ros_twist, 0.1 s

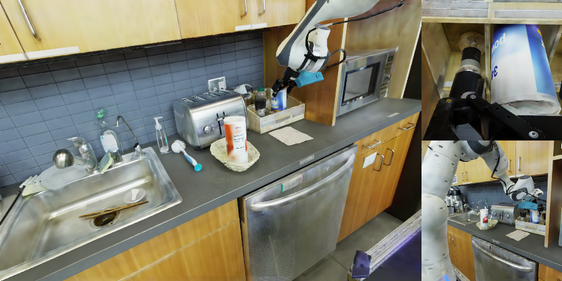R 730 -146 160, 58 -1 -81, 2 100 0, 87. Camera -36 613 435, 83 -37 -42, -46 -88 -14

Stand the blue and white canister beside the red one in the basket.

twist: {linear: {x: 0.000, y: 0.000, z: 0.000}, angular: {x: 0.00, y: 0.00, z: 0.00}}
gripper: {position: 0.087}
